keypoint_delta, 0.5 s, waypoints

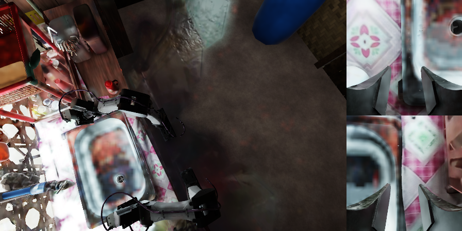R -536 962 218, -77 59 -24, -37 -11 92, 44. L -214 948 -263, -54 79 -30, -40 7 92, 47. Camera 1054, 0 97 25, 100 0 0

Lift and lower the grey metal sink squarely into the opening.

R559440507508501493508509484 L543435535501502511504506503
